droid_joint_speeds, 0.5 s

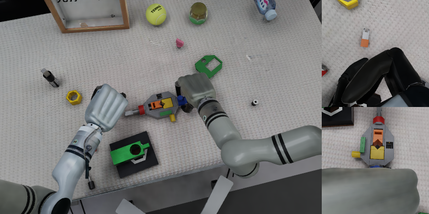R joints 55 -110 22 -90 -17 75 -62, 408 -63 13, -4 49 -87, 100 7 0, 28, tips -16 97 109, -33 122 134, -29 87 77, -41 86 60, -60 81 54. L joints -61 -92 17 -89 56 75 61, 424 145 62, 24 0 -97, 58 -80 15, 24, tips 16 95 110, 41 115 137, 36 84 80, 49 85 63, 64 81 53. Camera 154 62 770, 31 -8 -95, -22 -98 0

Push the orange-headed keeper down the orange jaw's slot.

[0.00, 0.00, 0.00, 0.00, 0.00, 0.00, 0.00, 1.00, 0.000, 0.000, 0.000, 0.000, 0.000, 0.000, 0.000, 0.000, 0.000, 0.000, 0.000, 0.000, 0.000, 0.000, 0.000, 0.02, -0.02, 0.20, 0.29, 0.30, -0.01, -0.07, 0.68, 0.000, 0.000, 0.000, 0.000, 0.002, 0.001, 0.000, 0.000, 0.000, 0.000, 0.000, 0.000, 0.000, 0.000, 0.000]
